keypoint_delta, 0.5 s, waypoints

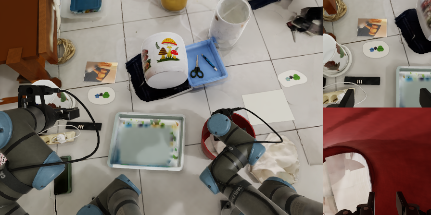R 287 971 192, 42 91 6, 90 -42 13, 32. L -360 686 234, 1 89 47, 100 0 -3, 88. Camera 1117, -3 94 33, 100 4 0

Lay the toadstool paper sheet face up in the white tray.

R501460500495502499503498500 L500500500505500500496500500
